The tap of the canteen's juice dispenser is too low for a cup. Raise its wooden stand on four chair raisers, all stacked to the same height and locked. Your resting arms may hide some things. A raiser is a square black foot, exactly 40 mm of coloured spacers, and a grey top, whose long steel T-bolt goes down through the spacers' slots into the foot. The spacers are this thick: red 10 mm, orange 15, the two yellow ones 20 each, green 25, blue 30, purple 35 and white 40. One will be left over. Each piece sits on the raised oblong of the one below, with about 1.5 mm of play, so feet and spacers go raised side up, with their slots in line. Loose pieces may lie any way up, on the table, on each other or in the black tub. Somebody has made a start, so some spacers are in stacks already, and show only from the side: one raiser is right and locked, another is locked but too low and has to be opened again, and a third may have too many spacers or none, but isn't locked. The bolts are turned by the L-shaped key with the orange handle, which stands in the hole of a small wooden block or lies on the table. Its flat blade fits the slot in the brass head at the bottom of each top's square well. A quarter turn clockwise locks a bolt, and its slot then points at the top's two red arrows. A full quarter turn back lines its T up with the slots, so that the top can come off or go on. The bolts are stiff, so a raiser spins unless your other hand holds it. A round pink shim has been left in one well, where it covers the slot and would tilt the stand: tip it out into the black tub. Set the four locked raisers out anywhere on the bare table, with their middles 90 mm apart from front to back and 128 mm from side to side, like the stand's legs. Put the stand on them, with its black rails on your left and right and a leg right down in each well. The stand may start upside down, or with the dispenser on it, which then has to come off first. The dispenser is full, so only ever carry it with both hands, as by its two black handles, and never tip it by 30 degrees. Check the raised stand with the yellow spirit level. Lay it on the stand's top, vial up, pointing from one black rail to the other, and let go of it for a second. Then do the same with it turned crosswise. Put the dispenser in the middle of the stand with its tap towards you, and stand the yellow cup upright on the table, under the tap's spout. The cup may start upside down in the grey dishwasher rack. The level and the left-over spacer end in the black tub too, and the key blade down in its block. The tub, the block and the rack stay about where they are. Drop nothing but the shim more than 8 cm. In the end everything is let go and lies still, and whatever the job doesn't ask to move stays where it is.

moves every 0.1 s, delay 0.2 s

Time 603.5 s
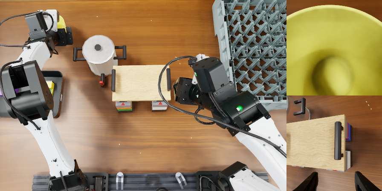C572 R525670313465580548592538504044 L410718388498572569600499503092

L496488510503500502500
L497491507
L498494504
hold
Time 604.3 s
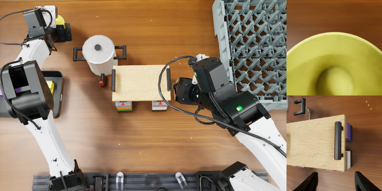C572 R525670313465580548592538504044 L409714391497570571600500504092

L501501500500500500469
L500500500500500500469
L501501500500500500485
L500501500500500500489
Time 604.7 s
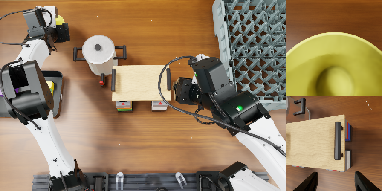C572 R525670313465580548592538504044 L409714391497570571600500504073

L500501500500500500489
L500501500500500500489
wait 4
L500483500502500500490
L500465500503500501490
L498458488502499500490
L496452476501497500490
L493452462503495501490
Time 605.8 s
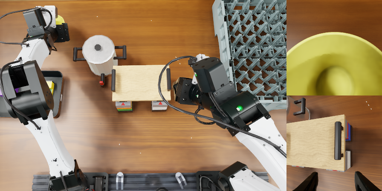C572 R525670313465580548592538504044 L410714390498572569600499504073

L490460451503493501490
L488468447503492500490
L483473447502490500490
L482472448503489500490
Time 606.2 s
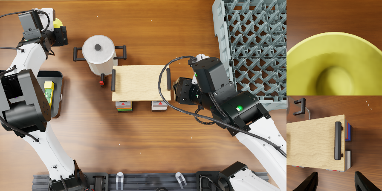C572 R525670313465580548592538504044 L411705375495573568600500507073

L483470449504489500490
L484469449505490500490
L484471450505490500490
L485473449504490500490
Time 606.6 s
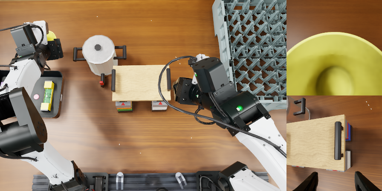C572 R525670313465580548592538504044 L408700361490573568599500514073

L486475449504490500490
L487476448504489500490
L487479446503489500490
L488480446502490500490
